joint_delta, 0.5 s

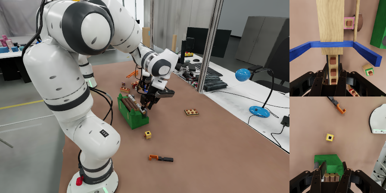R joints 32 -10 -3 -140 15 114 96, 310 -292 201, -36 10 -93, -91 -26 32, 50. L joints -36 33 -11 -98 11 121 27, 453 96 96, -7 14 -99, -98 -19 4, 32. Camera 53 -936 716, 30 79 -53, 93 -36 0

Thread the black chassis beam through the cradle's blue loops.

R500500500500500500500499 L482496491465494539475468
